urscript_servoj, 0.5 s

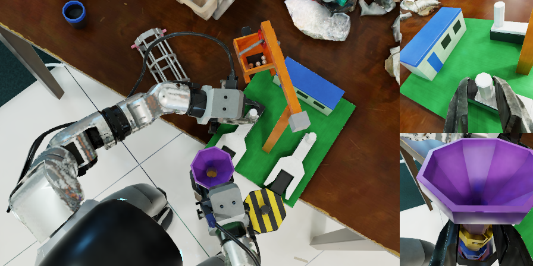R joints 8 -26 25 -29 7 17 28, 203 17 76, 51 81 -29, 84 -54 -2, 28. L joints -26 24 -20 19 -8 -1 -35, 347 39 55, 58 -73 -36, -81 -55 -20, 24. Camera 82 -61 987, 18 16 -97, 66 -75 0
servoj([0.1459, -0.4510, 0.4397, -0.5061, 0.1249, 0.2997, 0.4832]) # right
rq_move(162) # right
servoj([-0.4514, 0.4238, -0.3558, 0.3385, -0.1397, -0.0223, -0.6158]) # left
rq_move(176) # left

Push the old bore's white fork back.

servoj([0.1203, -0.4676, 0.4159, -0.5841, 0.1539, 0.3819, 0.4999]) # right
rq_move(255) # right
servoj([-0.5225, 0.3796, -0.3652, 0.4741, -0.0439, -0.1002, -0.4989]) # left
rq_move(135) # left
